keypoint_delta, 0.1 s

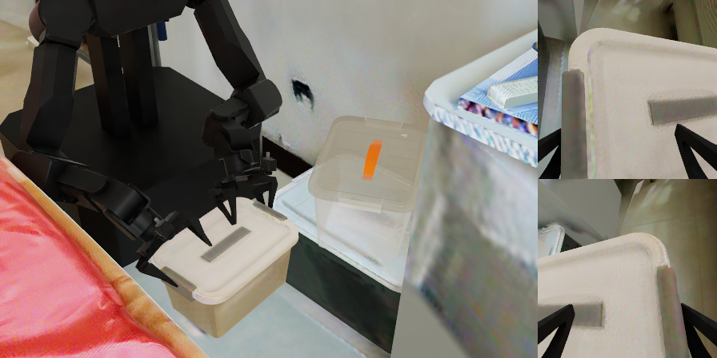R -154 895 961, 72 65 -25, -60 41 -68, 100. L -39 905 1116, 24 71 -66, -71 -33 -62, 100. Camera 1263, 0 59 81, 100 0 0

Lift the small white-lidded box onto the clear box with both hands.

R516438514500494512520491506 L485429498496481492493490475
